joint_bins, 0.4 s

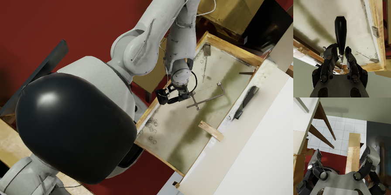R joints -89 -74 91 -126 -74 0 62, 461 -247 302, 82 12 -57, 16 -99 2, 120. L joints 38 6 17 -131 118 -22 -21, 188 353 153, 31 -9 -95, -78 54 -31, 21. Camera 220 23 1371, -13 17 -98, 79 61 0

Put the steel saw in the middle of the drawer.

128 128 128 128 128 128 128 255 153 69 142 189 137 167 111 0
